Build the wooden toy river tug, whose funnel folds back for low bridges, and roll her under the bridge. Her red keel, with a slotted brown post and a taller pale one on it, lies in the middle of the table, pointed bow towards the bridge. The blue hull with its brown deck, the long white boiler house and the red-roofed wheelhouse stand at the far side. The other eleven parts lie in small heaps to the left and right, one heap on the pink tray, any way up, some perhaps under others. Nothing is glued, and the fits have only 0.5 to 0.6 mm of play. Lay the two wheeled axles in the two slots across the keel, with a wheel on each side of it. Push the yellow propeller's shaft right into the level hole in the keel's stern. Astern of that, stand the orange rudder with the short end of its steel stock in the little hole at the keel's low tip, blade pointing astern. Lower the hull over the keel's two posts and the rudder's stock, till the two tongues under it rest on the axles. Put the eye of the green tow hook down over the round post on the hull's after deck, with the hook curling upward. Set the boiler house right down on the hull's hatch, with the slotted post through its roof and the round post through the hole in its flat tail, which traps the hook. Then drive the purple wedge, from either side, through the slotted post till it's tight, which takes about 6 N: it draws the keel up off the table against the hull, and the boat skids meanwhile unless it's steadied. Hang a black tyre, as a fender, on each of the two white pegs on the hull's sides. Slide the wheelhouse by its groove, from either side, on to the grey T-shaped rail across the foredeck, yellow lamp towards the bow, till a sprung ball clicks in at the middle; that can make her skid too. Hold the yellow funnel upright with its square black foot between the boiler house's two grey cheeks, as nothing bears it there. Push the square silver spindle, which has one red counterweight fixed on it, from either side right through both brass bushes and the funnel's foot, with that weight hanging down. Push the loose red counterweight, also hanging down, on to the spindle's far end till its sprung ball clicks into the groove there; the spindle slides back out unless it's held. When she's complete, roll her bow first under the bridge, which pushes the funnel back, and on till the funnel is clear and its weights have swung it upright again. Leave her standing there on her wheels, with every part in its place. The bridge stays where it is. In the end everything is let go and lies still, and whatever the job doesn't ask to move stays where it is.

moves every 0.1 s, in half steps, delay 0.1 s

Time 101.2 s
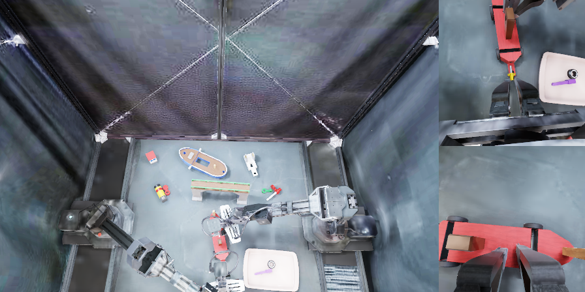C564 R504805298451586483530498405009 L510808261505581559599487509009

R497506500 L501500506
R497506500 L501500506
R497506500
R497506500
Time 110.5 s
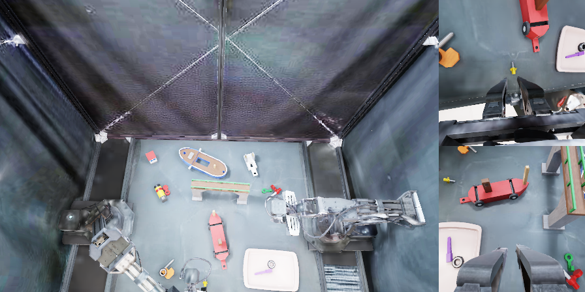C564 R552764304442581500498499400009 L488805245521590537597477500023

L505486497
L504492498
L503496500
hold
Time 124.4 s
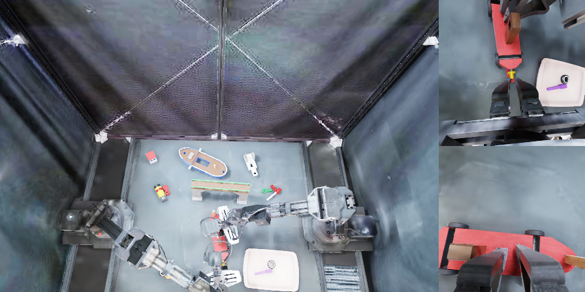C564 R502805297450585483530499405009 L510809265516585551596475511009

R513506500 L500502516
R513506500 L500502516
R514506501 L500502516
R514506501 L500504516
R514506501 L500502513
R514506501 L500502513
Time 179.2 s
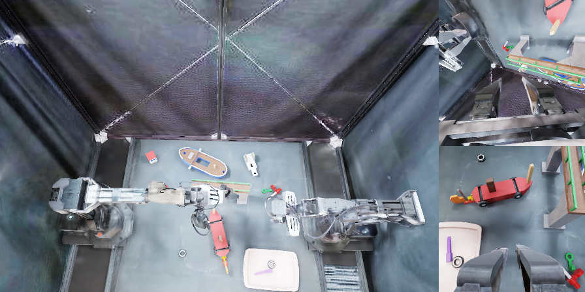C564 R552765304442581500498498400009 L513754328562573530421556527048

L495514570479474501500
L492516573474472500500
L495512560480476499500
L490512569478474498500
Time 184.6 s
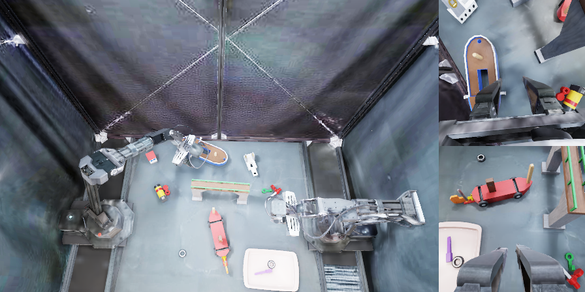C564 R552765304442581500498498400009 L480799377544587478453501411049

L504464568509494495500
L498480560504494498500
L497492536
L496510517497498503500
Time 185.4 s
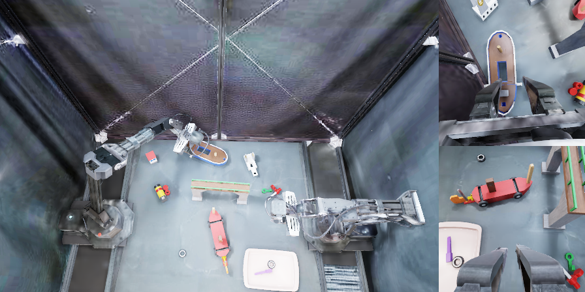C564 R552765304442581500498498400009 L480796389546587481457504410049

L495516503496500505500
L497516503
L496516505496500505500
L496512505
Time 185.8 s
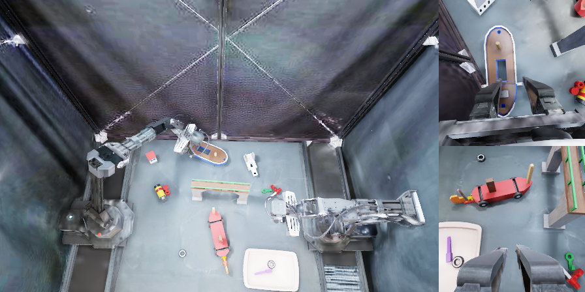C564 R552765304442581500498498400009 L480799390545587479456500410049

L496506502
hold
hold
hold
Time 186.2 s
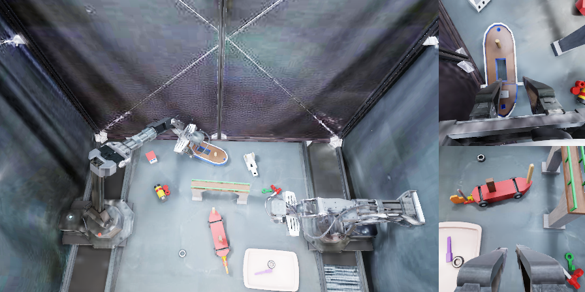C564 R552765304442581500498498400009 L480801390544587478456499410049

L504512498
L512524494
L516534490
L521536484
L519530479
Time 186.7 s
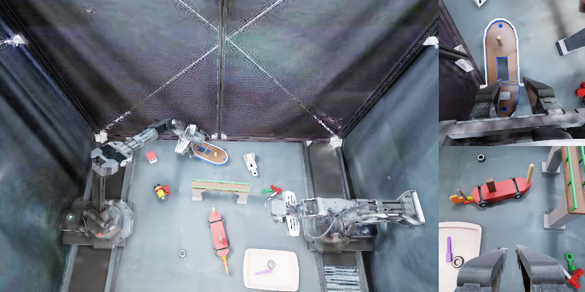C564 R552765304442581500498498400009 L481804391544587479458500409049

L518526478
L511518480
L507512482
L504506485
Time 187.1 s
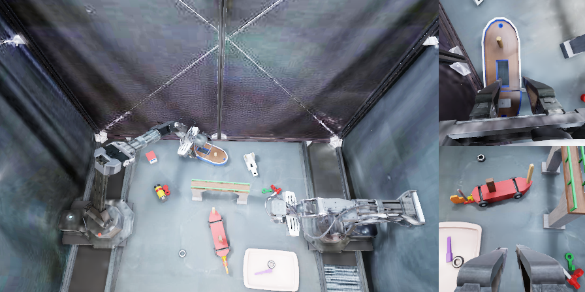C564 R552765304442581500498498400009 L483807391544587479458500409049

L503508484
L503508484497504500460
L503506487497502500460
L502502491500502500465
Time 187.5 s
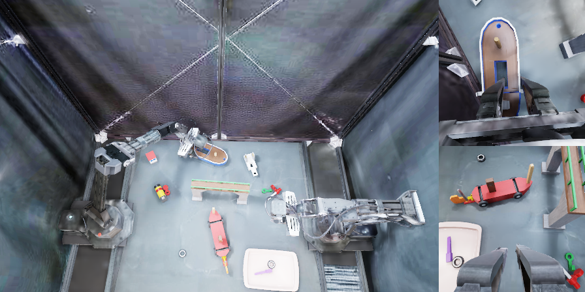C564 R552765304442581500498498400009 L483808389544587478457499410031

L502500494500500500472
L501502496500500500472
L501500496500500500472
L504480495
L502462494
L503444497
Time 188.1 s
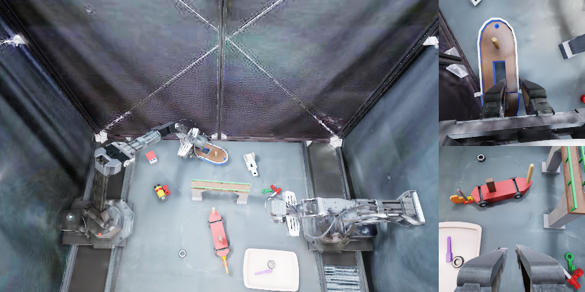C564 R552765304442581500498498400009 L483808389544587478457498409028

L504426501
L508432509505500497490
L510446513507500495490
L509460515508500493490
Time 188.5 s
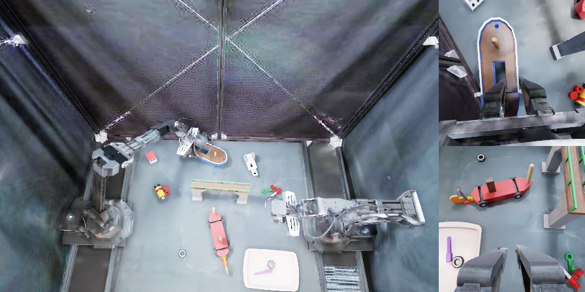C564 R552765304442581500498498400009 L482803387541588475457495410028

L508464512507500495490
L508464512507498495490
L508464512507498495490
L508472512507498495490
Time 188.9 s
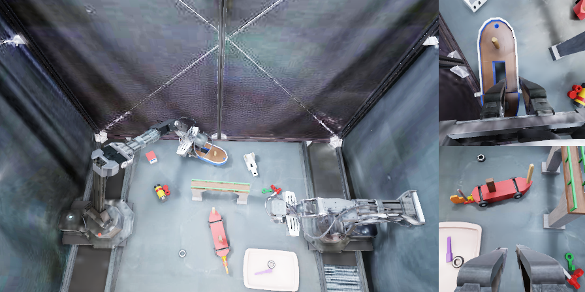C564 R552765304442581500498498400009 L482802387542588476457496410028

L505482507
L502492504
L502496501
hold
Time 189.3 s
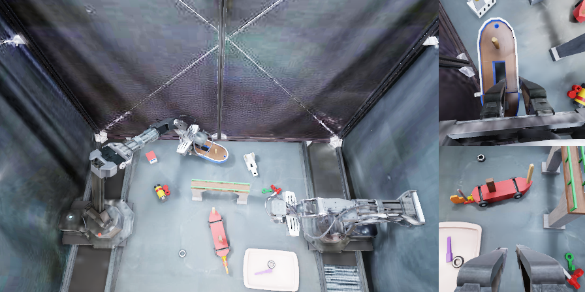C564 R552765304442581500498498400009 L483799388543587478457498410028

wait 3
L500468500503504497490
L500434500506508492490
L507406498513512487490
L509394495516514487490
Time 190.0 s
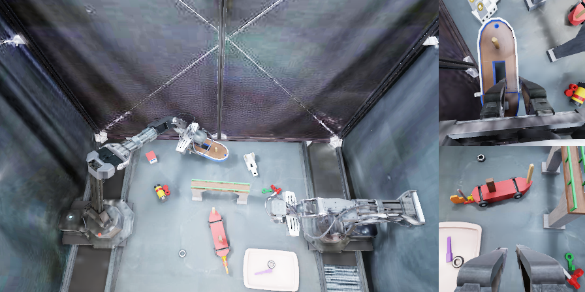C564 R552765304442581500498498400009 L483792388545587479455502411028

L521396484517516485490
L531400471517518485490
L542412451516522487490
L545422438514524489490
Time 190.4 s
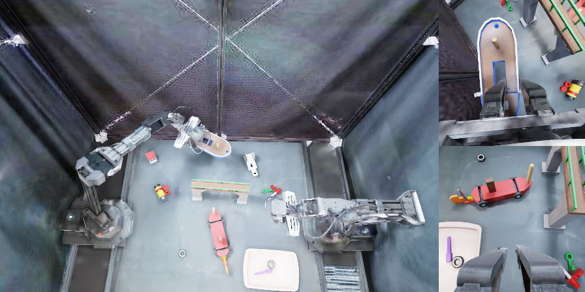C564 R552765304442581500498498400009 L487773384551585484448515416028

L547432430512526492490
L547440422509528492490
L540454422508526493490
L533466427505522494490
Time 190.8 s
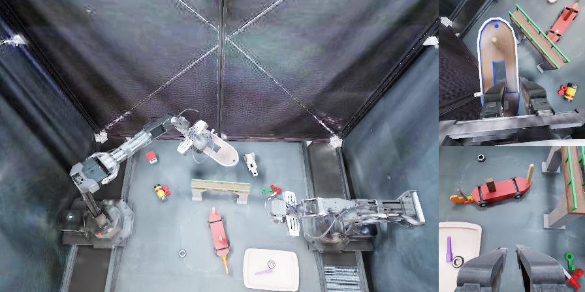C564 R552765304442581500498498400009 L495761371553583481437523426028

L529474439504518495490
L526480439503518497490
L527482435503520497490
L523486439503518497490
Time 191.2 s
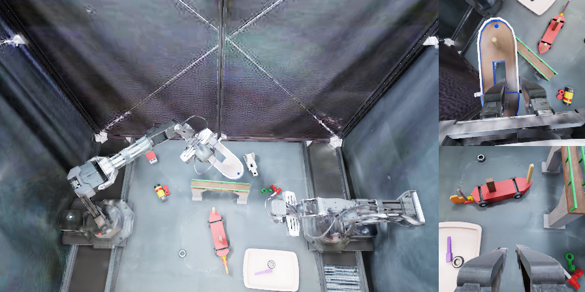C564 R552765304442581500498498400009 L500756359552582477430527434028

L524488435503520497490
L524490429501520498490
L522492435501518498490
L521498430501518498490
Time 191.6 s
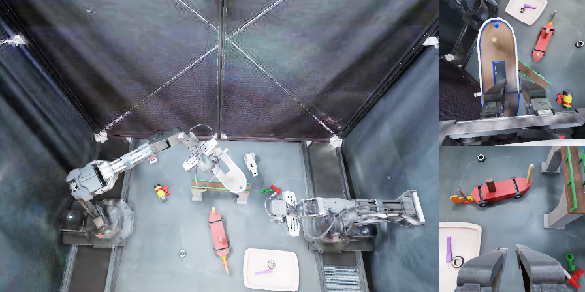C564 R552765304442581500498498400009 L504753347551582472423529443028

L519498428500518500490
L517502434500518500490
L514510429499518502490
L512512428499518502490
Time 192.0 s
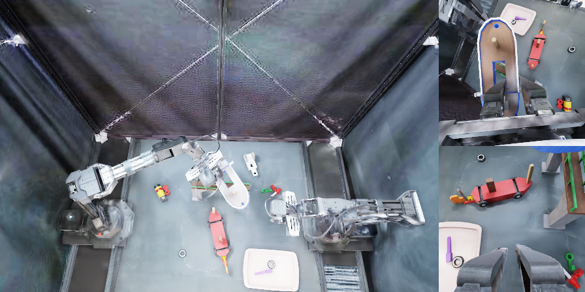C564 R552765304442581500498498400009 L506752335548581468418530451028

L508514432497516503490
L504522428498518506490
L501530426497518507490
L498532432497516507490
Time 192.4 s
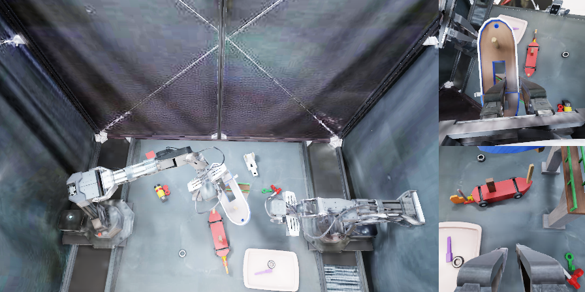C564 R552765304442581500498498400009 L508752321544582463413529461028

L494540431497516510490
L493546430496516512490
L491548438496514512490
L487562443496514515490
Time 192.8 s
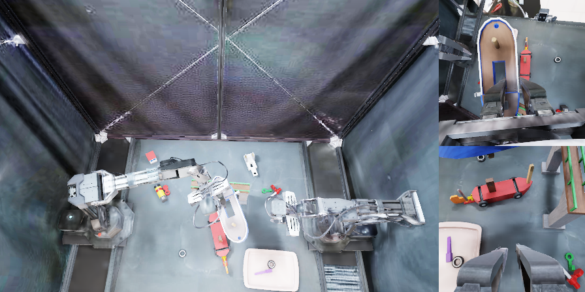C564 R552765304442581500498498400009 L508755308537583458408526470028

L484574443495512519490
L484574453496510520490
L480586461496508525490
L477590474496506525490
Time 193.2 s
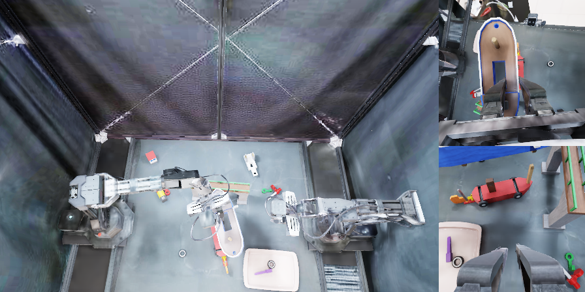C564 R552765304442581500498498400009 L505762299528584454405520477028

L475590483496504525490
L483570489496502520490
L485564493496500517490
L486560499496500517490
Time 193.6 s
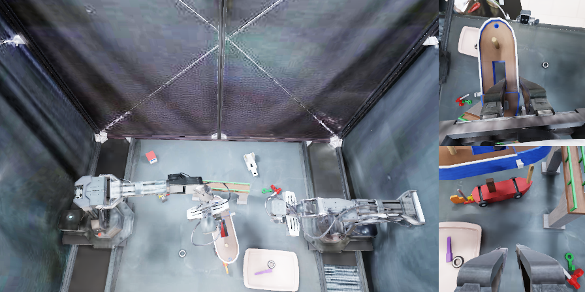C564 R552765304442581500498498400009 L502771296520586452403511479028

L484560500496500517490
L486556501497500516490
L486550501496500515490
L487548500497498513490
